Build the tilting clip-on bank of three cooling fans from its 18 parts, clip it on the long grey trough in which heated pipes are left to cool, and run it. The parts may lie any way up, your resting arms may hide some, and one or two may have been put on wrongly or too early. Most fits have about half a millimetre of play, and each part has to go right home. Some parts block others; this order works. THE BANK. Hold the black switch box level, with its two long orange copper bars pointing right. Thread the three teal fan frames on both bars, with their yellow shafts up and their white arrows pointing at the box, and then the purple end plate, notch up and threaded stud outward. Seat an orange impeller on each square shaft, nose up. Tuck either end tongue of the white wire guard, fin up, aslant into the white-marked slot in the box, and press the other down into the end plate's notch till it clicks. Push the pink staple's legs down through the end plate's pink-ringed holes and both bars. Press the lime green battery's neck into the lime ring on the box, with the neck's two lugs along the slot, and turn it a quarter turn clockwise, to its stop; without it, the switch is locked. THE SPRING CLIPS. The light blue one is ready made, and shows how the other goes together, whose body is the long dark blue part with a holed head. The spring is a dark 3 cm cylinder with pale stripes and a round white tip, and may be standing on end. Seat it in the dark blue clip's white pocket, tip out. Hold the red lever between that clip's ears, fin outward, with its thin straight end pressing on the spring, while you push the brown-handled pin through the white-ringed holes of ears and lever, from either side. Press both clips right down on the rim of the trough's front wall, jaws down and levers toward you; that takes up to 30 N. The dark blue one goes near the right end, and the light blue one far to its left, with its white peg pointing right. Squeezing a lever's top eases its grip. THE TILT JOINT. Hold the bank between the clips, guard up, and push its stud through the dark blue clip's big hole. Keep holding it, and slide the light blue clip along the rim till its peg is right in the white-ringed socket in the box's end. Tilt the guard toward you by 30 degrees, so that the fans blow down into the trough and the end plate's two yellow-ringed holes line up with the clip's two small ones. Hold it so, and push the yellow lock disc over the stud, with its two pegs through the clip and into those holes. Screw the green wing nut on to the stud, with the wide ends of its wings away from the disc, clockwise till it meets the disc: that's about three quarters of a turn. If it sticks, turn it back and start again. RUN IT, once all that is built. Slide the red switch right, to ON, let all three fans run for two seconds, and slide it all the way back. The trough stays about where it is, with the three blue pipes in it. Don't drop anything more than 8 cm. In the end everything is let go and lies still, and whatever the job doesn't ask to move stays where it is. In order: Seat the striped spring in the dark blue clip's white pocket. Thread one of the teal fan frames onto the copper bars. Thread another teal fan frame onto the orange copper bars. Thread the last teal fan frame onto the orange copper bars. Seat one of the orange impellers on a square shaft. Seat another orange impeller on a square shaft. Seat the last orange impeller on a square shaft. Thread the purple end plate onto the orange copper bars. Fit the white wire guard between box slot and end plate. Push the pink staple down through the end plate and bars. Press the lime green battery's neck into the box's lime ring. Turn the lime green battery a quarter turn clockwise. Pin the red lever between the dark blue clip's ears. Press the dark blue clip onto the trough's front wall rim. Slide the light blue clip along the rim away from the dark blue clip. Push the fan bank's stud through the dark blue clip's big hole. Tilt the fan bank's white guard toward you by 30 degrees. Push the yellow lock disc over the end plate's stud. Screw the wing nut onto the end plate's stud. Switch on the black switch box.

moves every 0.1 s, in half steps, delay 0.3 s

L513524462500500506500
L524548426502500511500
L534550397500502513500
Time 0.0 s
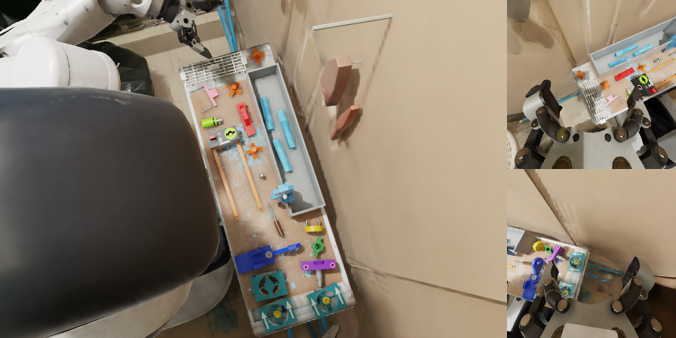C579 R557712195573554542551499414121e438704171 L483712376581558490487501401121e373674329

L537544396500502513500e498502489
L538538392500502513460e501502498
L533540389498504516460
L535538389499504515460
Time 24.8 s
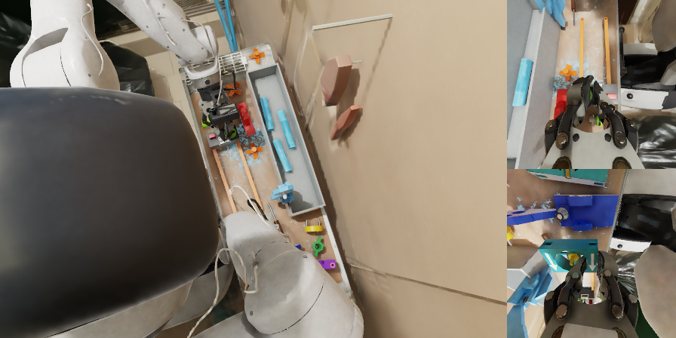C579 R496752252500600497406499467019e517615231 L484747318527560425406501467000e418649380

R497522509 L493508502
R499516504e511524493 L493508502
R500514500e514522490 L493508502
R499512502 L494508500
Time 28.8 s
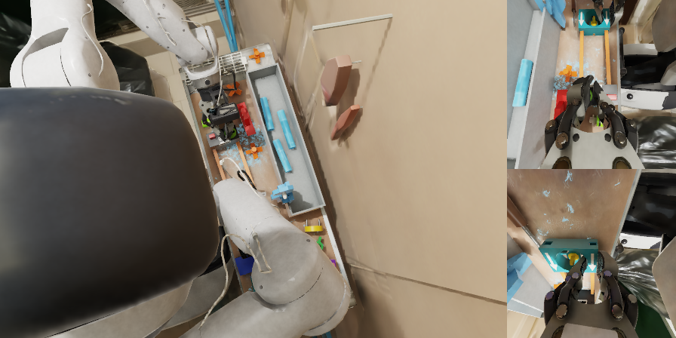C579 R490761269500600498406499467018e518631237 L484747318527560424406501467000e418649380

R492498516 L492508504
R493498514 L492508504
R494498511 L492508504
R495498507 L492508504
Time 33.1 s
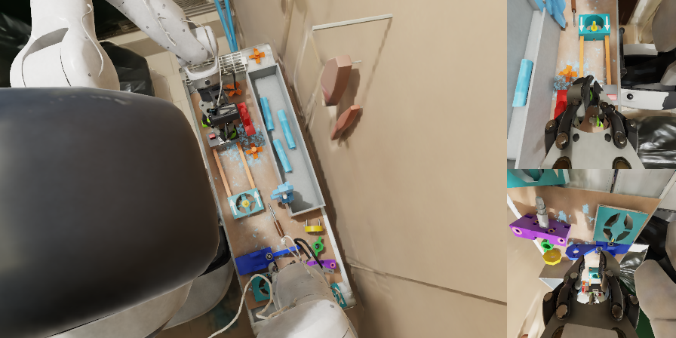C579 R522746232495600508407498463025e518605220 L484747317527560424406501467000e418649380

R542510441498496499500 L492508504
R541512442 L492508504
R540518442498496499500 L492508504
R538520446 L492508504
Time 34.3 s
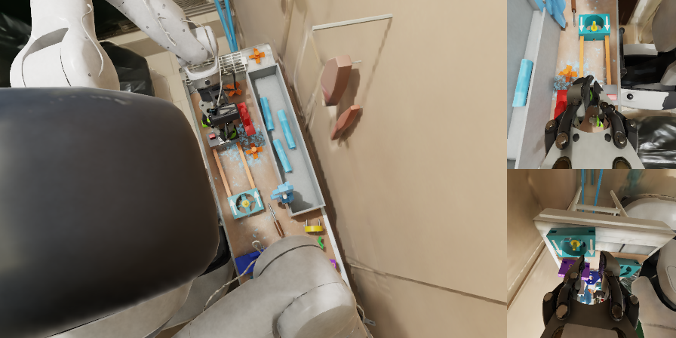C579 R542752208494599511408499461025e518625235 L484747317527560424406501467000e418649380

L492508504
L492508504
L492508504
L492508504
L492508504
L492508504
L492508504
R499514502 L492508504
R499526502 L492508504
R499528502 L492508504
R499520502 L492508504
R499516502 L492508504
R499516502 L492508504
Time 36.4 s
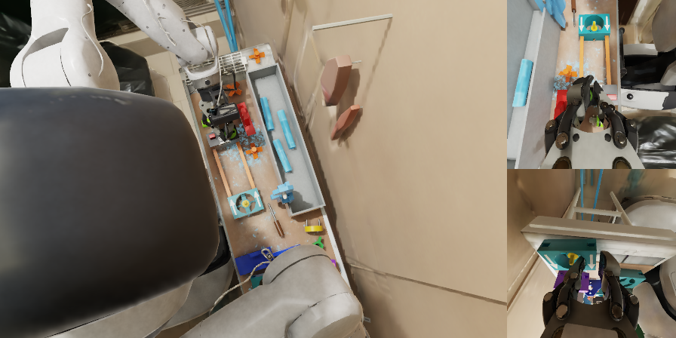C579 R542761208494599511408499460025e521631232 L484747317527560424406501467000e418649380

R499502502500500500481 L492508504
R499500502500500500481 L492508504
L492508504
L492508504
L492508504
L492508504
L492508504
L492508504
L492508504
L492508504
L492508504
L492508504
L492508504
L492508504
L492508504
R499480502 L492508504
R499460502 L492508504
R501442503 L492508504
R502434501 L492508504
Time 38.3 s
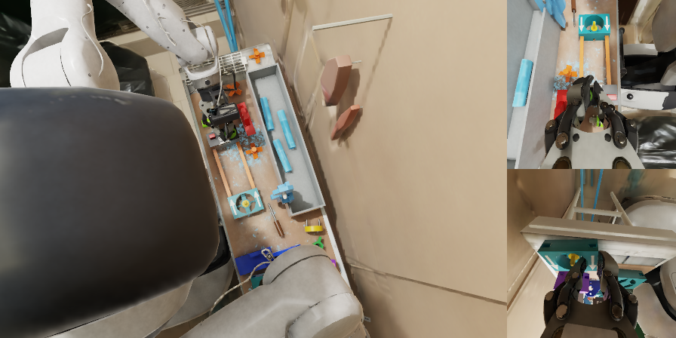C579 R542760208494599511408498460020e520629233 L484747317527560424406501467000e418649380

R490438511 L492508504
R479446524 L492508504
R467460539500502500490 L492508504
R461470546 L492508504
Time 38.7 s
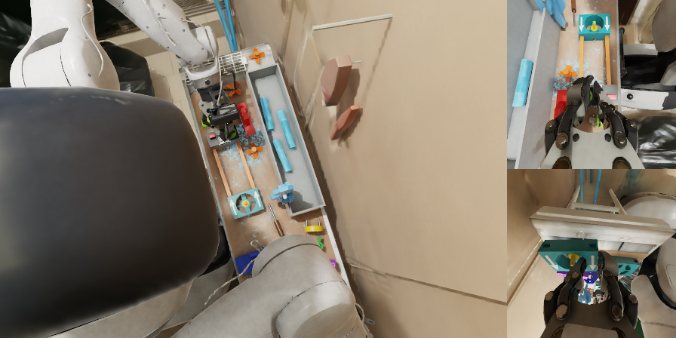C579 R540749209494599511408498461020e516622236 L484747317527560424406501467000e418649380

R457480551 L492508504
R455484550503502499490e483450488 L492508504
R455488550e484456486 L492508504
R454490552503504499490 L492508504
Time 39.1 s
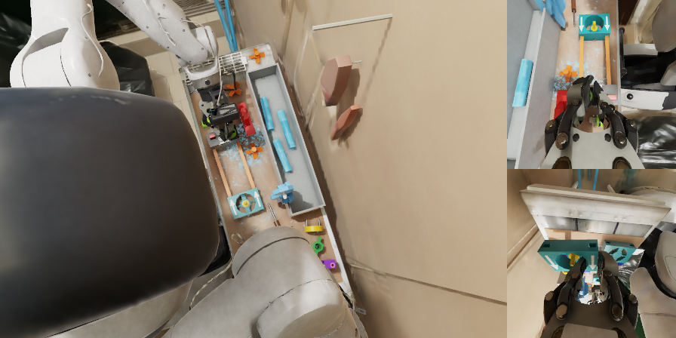C579 R533744216493599510408498461020e511613238 L484747317527560424406501467000e418649380

R454492552 L492508504
R452494547e491470484 L492508504
R454496547500502500490e500472475 L492508504
R454496554 L492508504
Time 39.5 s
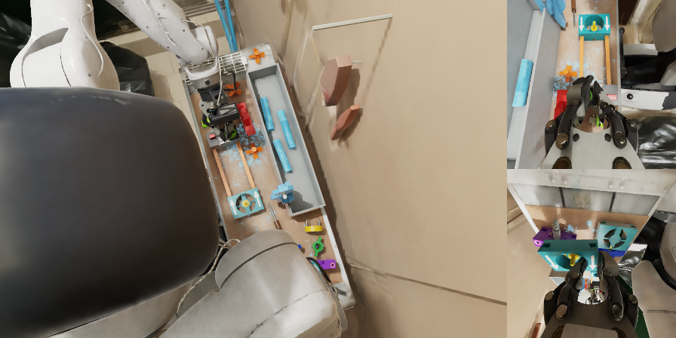C579 R523742227494599511407499464020e507605236 L484747317527560424406501467000e418649380

R452498553 L492508504
R453500549502500501490e509490480 L492508504
R452502547e522494467 L492508504
R450502552504504501490 L492508504
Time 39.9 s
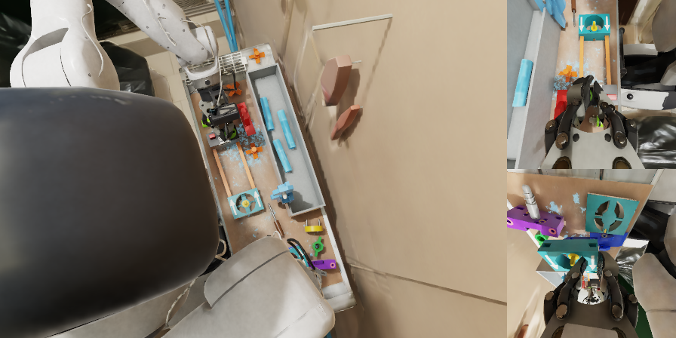C579 R514742237494599511406499465020e506601234 L484747317527560424406501467000e418649380

R447508549 L492508504
R450510546e524518487 L492508504
R452518545500500500490e536528481 L492508504
R452520551 L492508504
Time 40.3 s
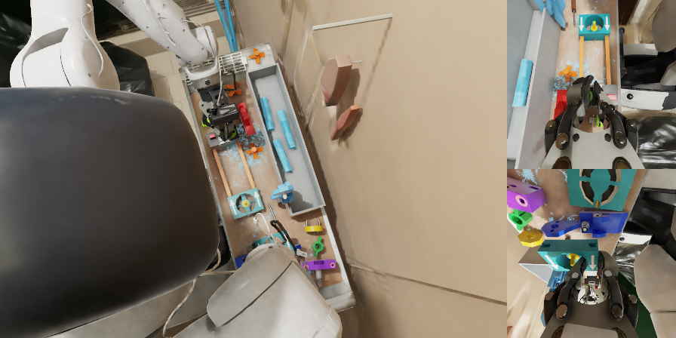C579 R505743246495599512406499467020e508602232 L484747317527560424406501467000e418649380

R459534539501502503490 L492508504
R472542524e534558499 L492508504
R483536511e542554483 L492508504
R487530508 L492508504
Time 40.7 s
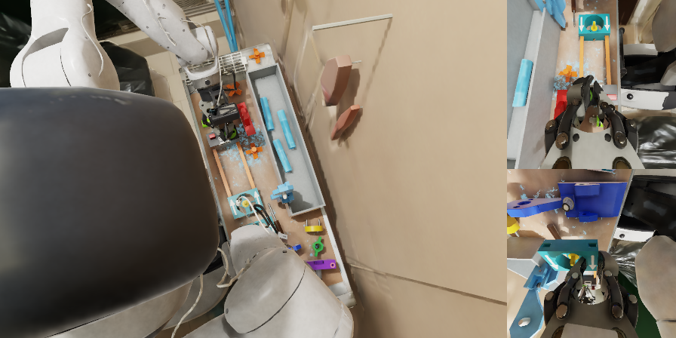C579 R497746254495599512405499468020e512607232 L484747317527560424406501467000e418649380

R494528504 L492508504
R500526500e521536488 L492508504
R500520500e523530483 L492508504
R499516502 L492508504
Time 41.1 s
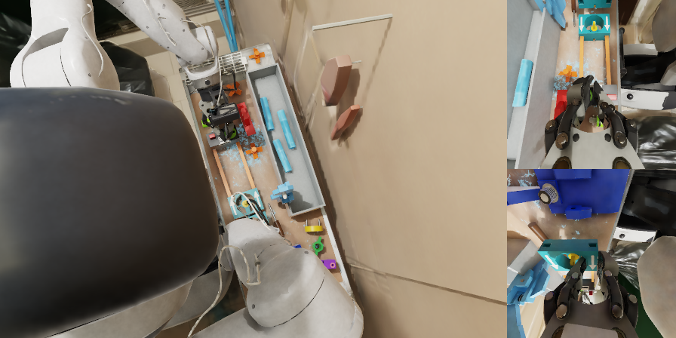C579 R494753256495599512405499468020e517616231 L484747317527560424406501467000e418649380

R499512502 L492508504
R502512501 L492508504
R503514499 L492508504
R503514499e508516496 L492508504
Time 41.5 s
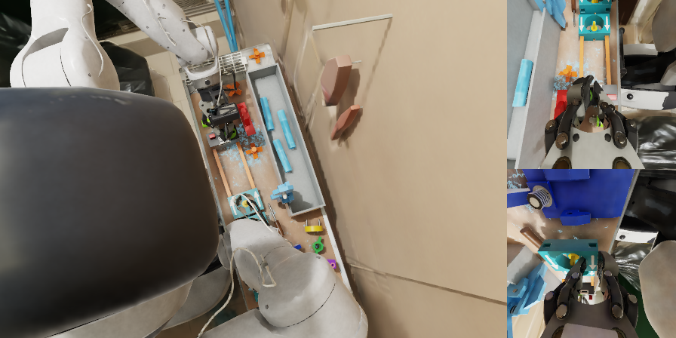C579 R494757256495599512405499468020e520621230 L484747317527560424406501467000e418649380

R501512498e508516494 L492508504
R501508498 L492508504
L492508504
R504500499 L492508504
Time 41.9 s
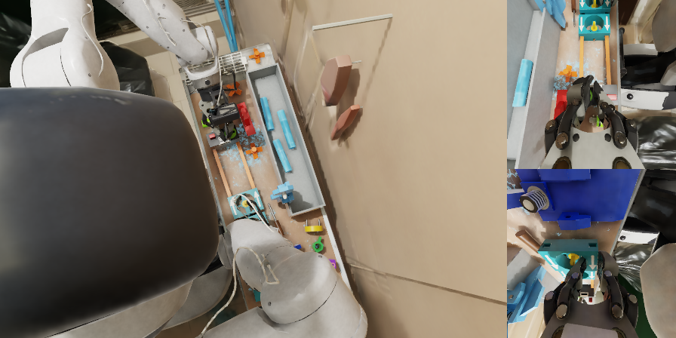C579 R494760256495599512405499468019e521624230 L484747317527560424406501467000e418649380

R504500499 L492508504
R504500499 L492508504
L492508504
L492508504
L492508504
L492508504
L492508504
L492508504
L492508504
L492508504
R501502503 L492508504
R502504505 L492508504
R499502510 L492508504
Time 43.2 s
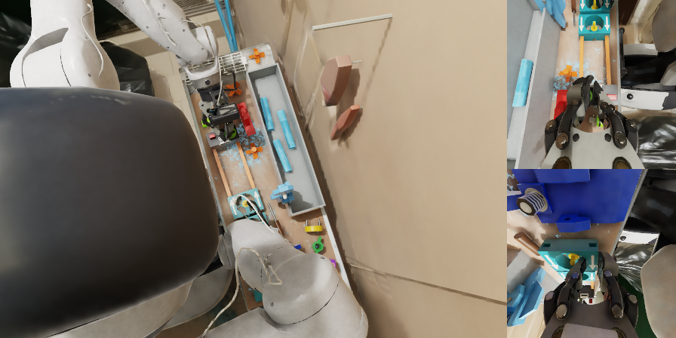C579 R494760256495599512405499468019e522625230 L484747317527560424406501467000e418649380

R491502514 L492508504
R487500519 L492508504
R486500521 L492508504
R482498534 L492508504
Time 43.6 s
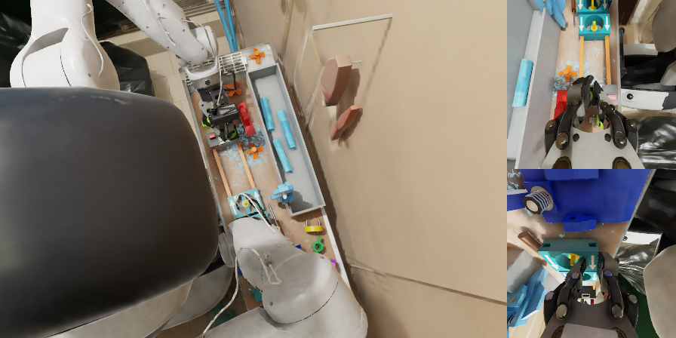C579 R495761258496599512405500468019e521625230 L484747317527560424406501467000e418649380

R476496551 L492508504
R477496547506498502490 L492508504
R480496546506496502490 L493510502
R483500530e501514503 L494510500
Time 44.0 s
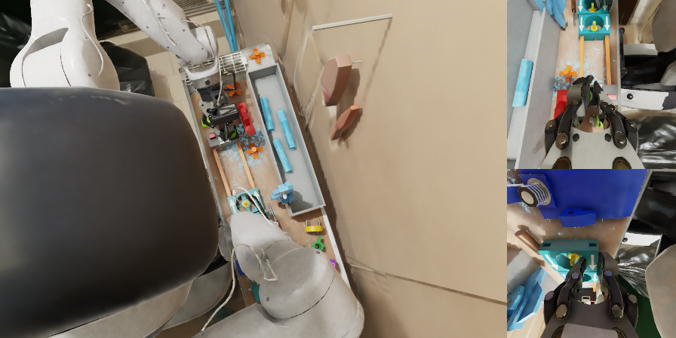C579 R494761259497600508405499469019e520626232 L484747318527560424406501467000e418649380

R482500534e504516499 L494508500
R480498540505500504490 L494508500
R480496538507500505490 L494508500
R479498541509498503490 L494508500
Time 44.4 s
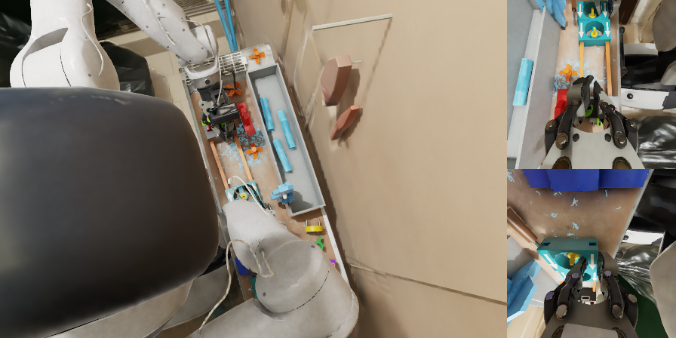C579 R493761265497600508405500468019e520627234 L484747318527560425406501467000e418649380

R478498545511498504490 L494508500
R476498549509498503490 L492508499
R476498551509498503490 L492508499
R480498533505498504490 L492510499
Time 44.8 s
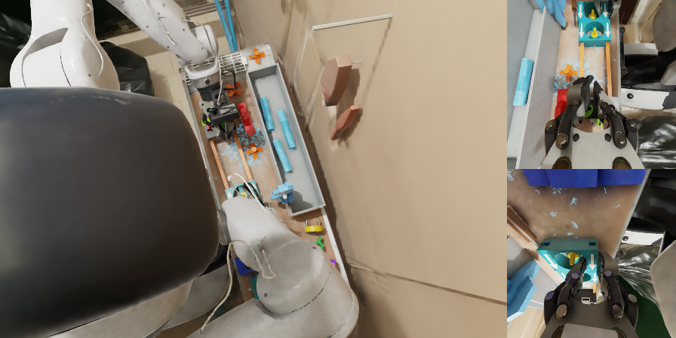C579 R493761265497600506405500468019e520628234 L484747318527560425406501467000e418649380

R490500511 L494504498
R490500509
R492500506
R492500504
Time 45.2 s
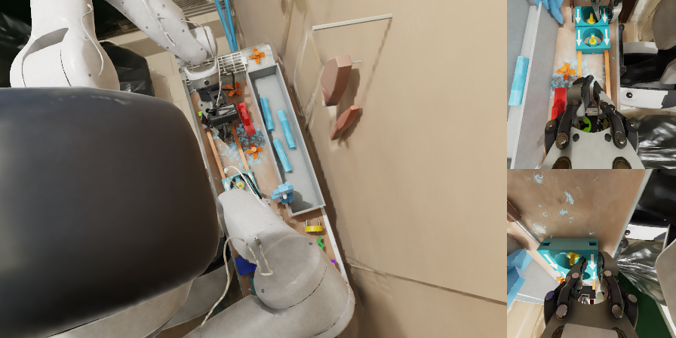C579 R490761272496599511405500467019e519629235 L483749318526561425406500467000e418649380

R492500504
R490500503
R490500503
R493500502
hold
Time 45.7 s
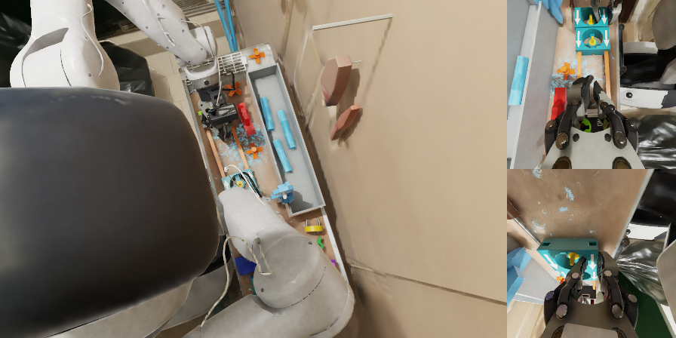C579 R490761273496599511405500467019e519629235 L483749318526561425406500467000e418649380

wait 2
R501502498499500497490 L500492500
R501506496495502496490 L500482500
R501504496 L487464536494500498500
L475448570491500495500
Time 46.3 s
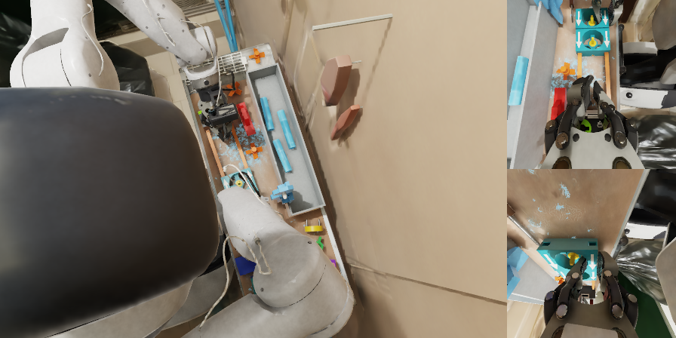C579 R489761273496599511406500467019e519630236 L483748318526561425406500467000e418647380

L466486603493498495500
Re507508492 L461520605489498496500
Re508508490 L464550585492498499500
L477560560496498499500
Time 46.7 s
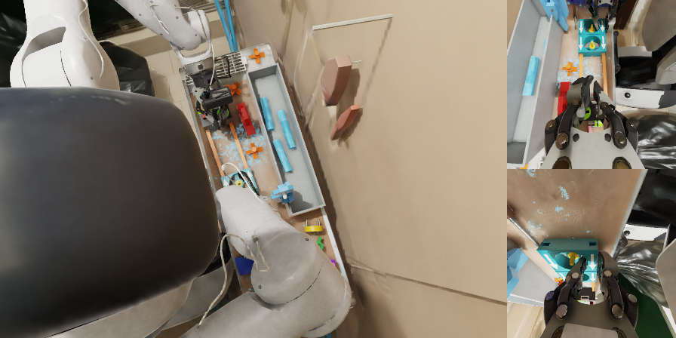C579 R489761273497600509405500468019e518630236 L479740329528554421405502467000e417644381

L487556530
L493550519497500501500
L497528508
L502510505
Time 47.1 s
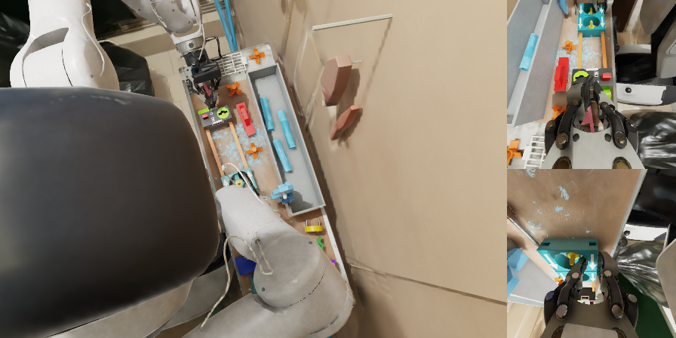C579 R489761273497600509405500468019e519631235 L474750342530550419406501467000e418649380

hold
hold
hold
L504500495
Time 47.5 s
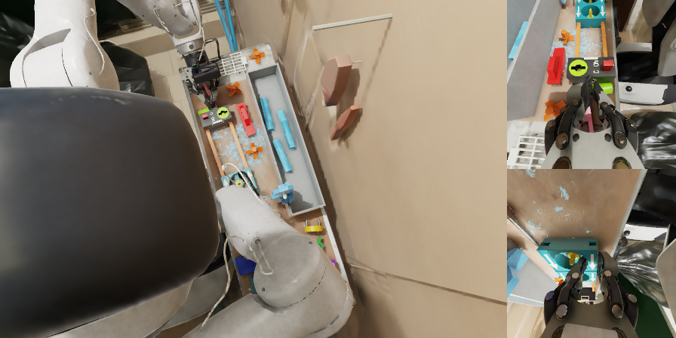C579 R489761273497600509405500468019e519631235 L473753343529549418406500467000e419654379

L504502489
L504500489
L503500491
L504500489
L504498489
L504498489
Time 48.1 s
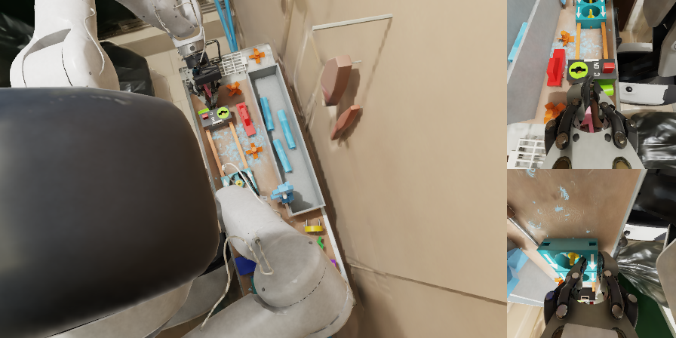C579 R489761273497600509405500468019e519631235 L474754341529550418406500467000e419654379

L504498489
L504500489
L503500492
L501500496
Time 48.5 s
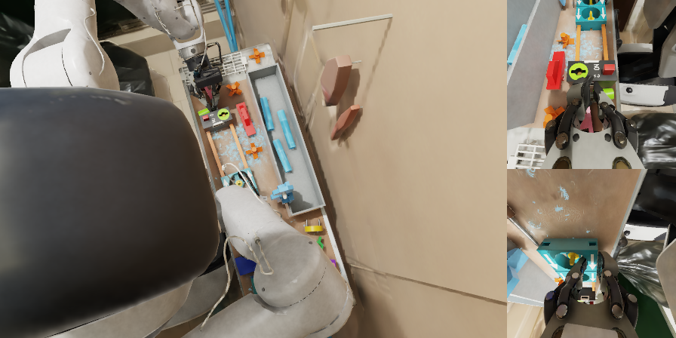C579 R489761273497600509405500468019e519631235 L475754339529549418406500467000e419654379

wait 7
L503500491
L507500481
L508498471
L509498467
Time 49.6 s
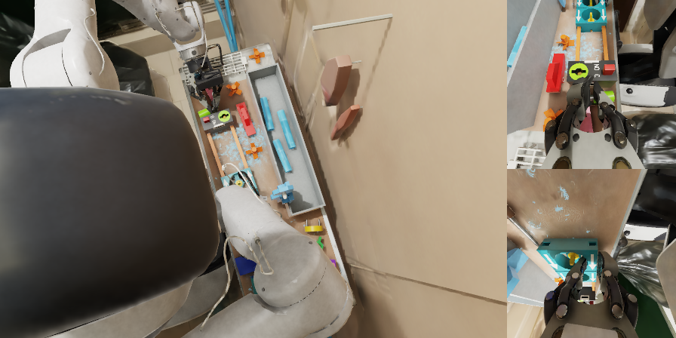C579 R489761273497600509405500468019e519631235 L475754338529549418406501467000e419654379

L511498468
L509498474
L507498479
L504500489
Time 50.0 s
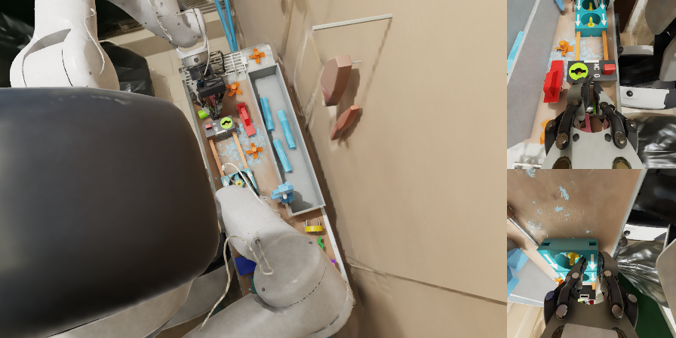C579 R489761273497600509405500468019e519631235 L477754333529550418406500467000e419654379

L504500489
L506500489
L506498489
L505498491
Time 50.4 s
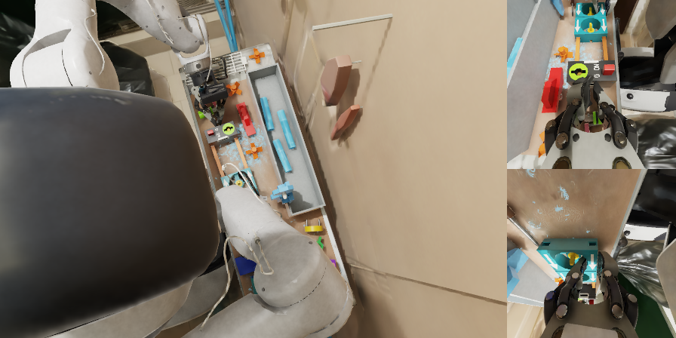C579 R489761273497600509405500468019e519631235 L478754329529550418406500467000e419655379

L503500491
L503500491
L505500493
L503500497
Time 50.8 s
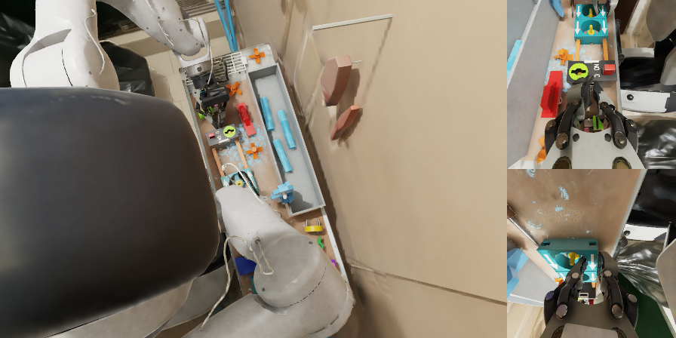C579 R489761273497600509405500468019e519631235 L479754327529549418406500467000e419655379

L503498499
hold
hold
hold
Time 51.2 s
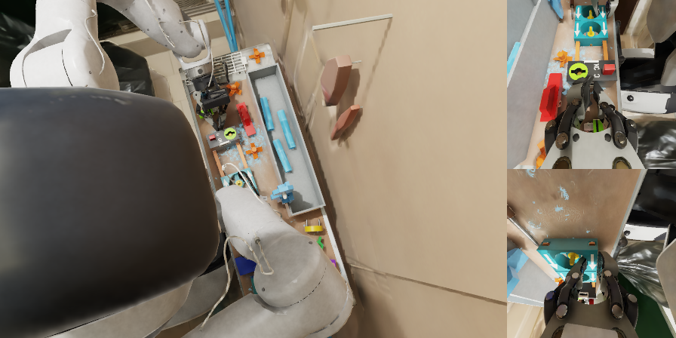C579 R489761273497600509405500468019e519631235 L479754326529549418406500467000e419655379

hold
R503500499500498500514
R503500499500498500506
hold
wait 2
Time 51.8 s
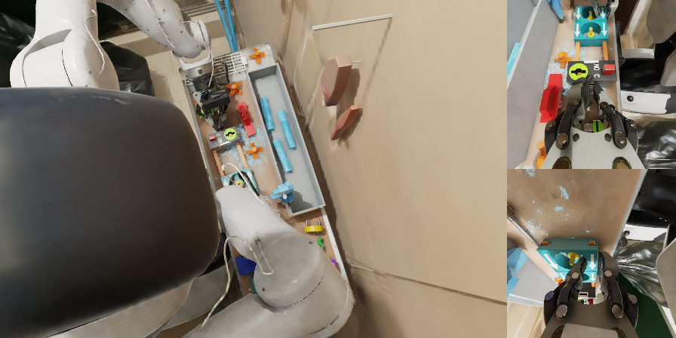C579 R489761273496600509405500468023e519631235 L479754325529549418406500467000e419655379

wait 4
R500470500
R500440500
R503444467507532505500
R509462431512562508500
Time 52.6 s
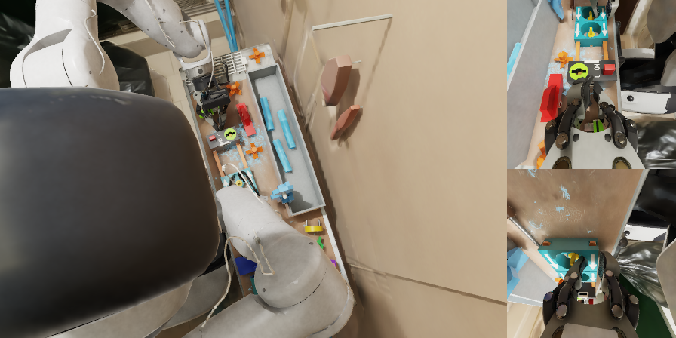C579 R489759272496600509405499467024e520629232 L479753326529549418406500467000e419655379

R507474409511572517500
R504476410510574519500
R506476411510576520500
R503476412511574523500
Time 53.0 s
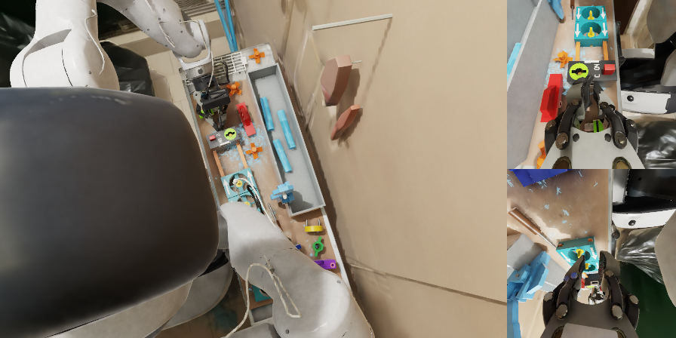C579 R491750263496598517400496501024e526625217 L479753326529549418406500467000e419655379

R507478413510574525500
R509480414510574527500e475500336
R517480421511574529500e454488342
R525478424509572529500
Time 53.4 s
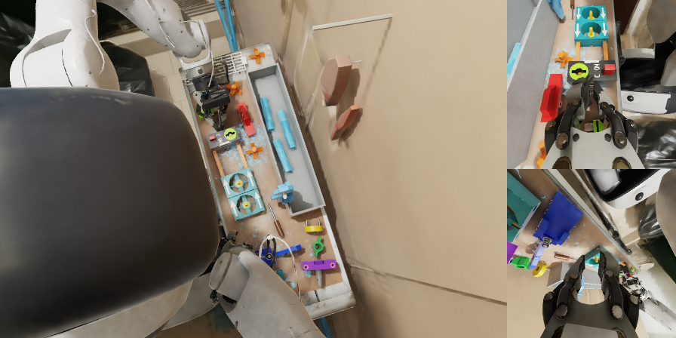C579 R492746245493596528416479550024e530628185 L479753326529549418406500467000e419655379

R526480426509572529540
R521480427510572531540
R514482431509570535540
R510482436511570536540
